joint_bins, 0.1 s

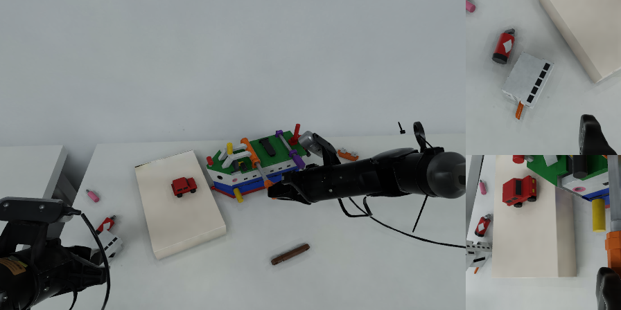R joints 17 111 -60 83 39 -58, 380 -43 108, 28 74 -61, 23 -67 -70, 14. L joints -3 51 -30 -7 36 8, 223 262 176, 60 -8 -79, -13 -99 1, 25. Camera 37 36 585, 68 1 -73, -1 -100 -3

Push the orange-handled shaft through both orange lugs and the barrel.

128 128 128 128 128 128 0 128 128 128 128 128 128 67
